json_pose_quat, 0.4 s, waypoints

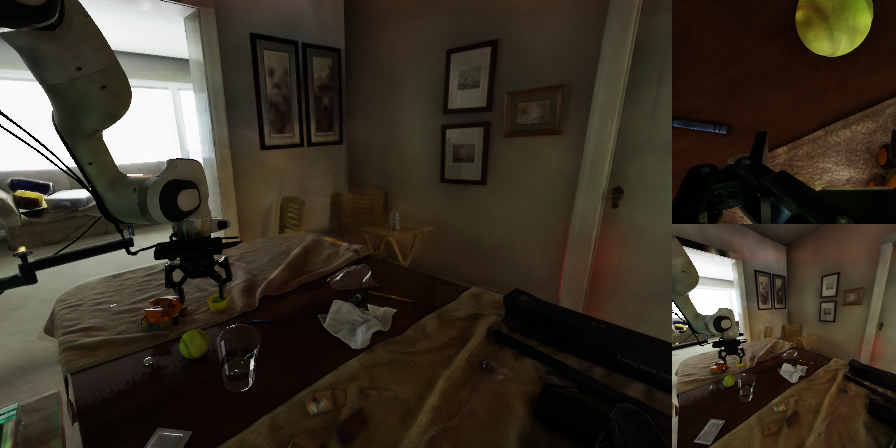R 430 315 97, 0 -2 -100, -88 47 -1, 88. Camera 203 -467 487, 63 73 -26, 76 -65 -2
{"arm": {"position": [0.430, 0.315, 0.097], "rotation": [0.004, 0.513, -0.858, 0.007], "gripper": 0.088}}

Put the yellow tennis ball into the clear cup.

{"arm": {"position": [0.382, 0.256, 0.114], "rotation": [-0.001, 0.537, -0.843, 0.001], "gripper": 0.089}}
